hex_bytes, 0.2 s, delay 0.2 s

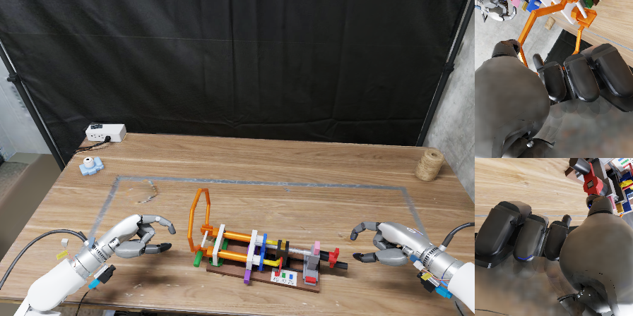R 311 707 464, -50 85 18, -11 14 -98, 36, tips -74 -140 230, -71 -185 231, -31 -138 134, -12 -143 127, 7 -146 125. L -155 666 458, 95 28 -12, 15 -9 99, 25, tips -52 153 219, -51 187 220, -18 147 127, 0 152 117, 17 159 112. Camera 836, 1 66 75, 100 -1 0

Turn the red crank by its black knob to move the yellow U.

8197FE8167E280680F971800800800800800800800800800800800800800800800800800800800800800B2E800800800800800800800800800800800800800800800
